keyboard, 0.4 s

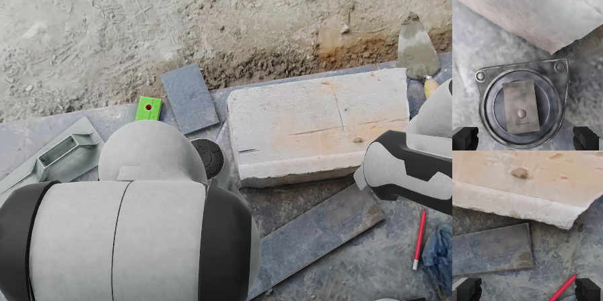R 318 924 233, -8 98 -18, 94 14 32, 78. L -37 1022 218, 0 100 1, 68 0 -74, 77. Camera 1059, 0 96 30, 100 0 0

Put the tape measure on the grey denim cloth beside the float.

L> d9 f5 w8
